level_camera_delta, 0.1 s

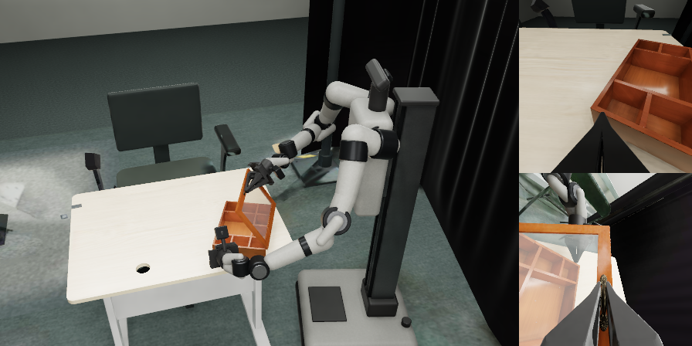R -41 1041 1417, -56 27 -78, -51 -86 7, 7. L -146 1201 1292, -32 34 89, 94 2 33, 0. Base. Camera 1254, 0 56 83, 100 0 0

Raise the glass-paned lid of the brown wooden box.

R507497498501499503493 L505506508500503497500 B500500500
